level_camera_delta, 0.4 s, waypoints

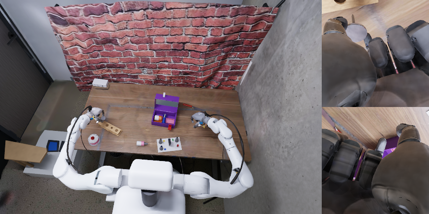R 280 1263 693, 0 100 1, 14 1 -99, 26, tips -60 -146 233, -56 -179 233, -28 -144 134, -8 -148 132, 10 -153 129. L -456 1317 767, 1 100 -1, -15 1 99, 34, tips -68 144 219, -69 189 220, -32 146 135, -10 144 129, 6 152 117. Camera 1440, 2 83 56, 100 -2 0

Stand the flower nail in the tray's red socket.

R500500500500500500503t500499500i500501500 L564467482501513501466t500500500i500499500m500500500r500500500
